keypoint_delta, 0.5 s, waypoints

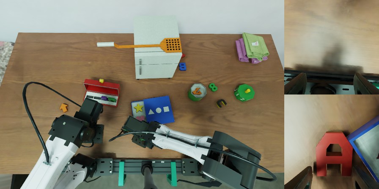R 1 773 78, -19 98 10, 44 -1 90, 44. L -192 657 63, -9 100 4, 100 9 0, 54. Camera 794, 1 94 34, 100 -1 0

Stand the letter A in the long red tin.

R503504499502500505498500497 L500500500504500500495500500
